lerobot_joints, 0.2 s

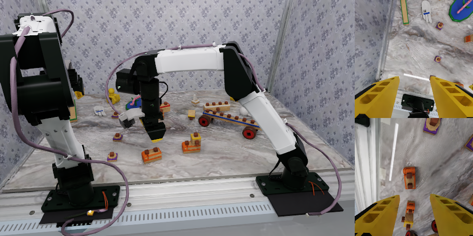R joints 67 131 123 -80 -1 -39, 173 111 97, -1 3 -100, 96 28 0, 57. L joints 19 67 72 -73 3 6, 235 378 216, 36 7 -93, 22 -98 1, 58. Camera -441 78 510, 86 -8 -50, -9 -100 0
{"right_j1.pos": 66.5, "right_j2.pos": 131.3, "right_j3.pos": 122.9, "right_j4.pos": -80.2, "right_j5.pos": -0.9, "right_j6.pos": -39.2, "right_grip.pos": 61, "left_j1.pos": 18.9, "left_j2.pos": 67.2, "left_j3.pos": 72.0, "left_j4.pos": -73.4, "left_j5.pos": 3.3, "left_j6.pos": 6.1, "left_grip.pos": 62}

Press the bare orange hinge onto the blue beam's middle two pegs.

{"right_j1.pos": 69.3, "right_j2.pos": 133.0, "right_j3.pos": 119.6, "right_j4.pos": -77.0, "right_j5.pos": -0.3, "right_j6.pos": -39.0, "right_grip.pos": 62, "left_j1.pos": 18.9, "left_j2.pos": 67.2, "left_j3.pos": 72.0, "left_j4.pos": -73.4, "left_j5.pos": 3.3, "left_j6.pos": 6.1, "left_grip.pos": 62}
